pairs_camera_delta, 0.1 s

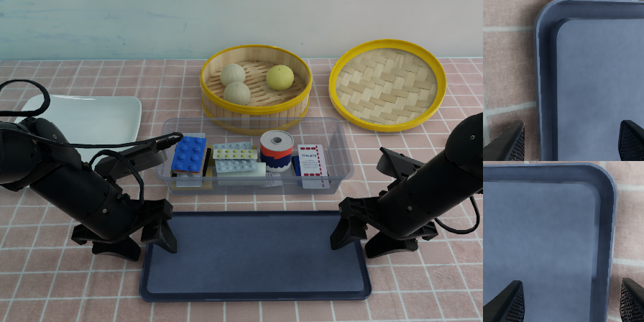R 162 118 576, -43 59 69, 90 27 33, 55. L -127 121 573, 42 59 69, 91 -28 -32, 54. Camera 526, 0 -69 -73

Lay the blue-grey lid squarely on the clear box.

R: position x=+1 y=+5 z=+2 rotation rx=-1.1 ry=+0.4 rz=-0.1 grip=+1 | L: position x=+0 y=+3 z=+2 rotation rx=-0.6 ry=-0.1 rz=+0.2 grip=-1
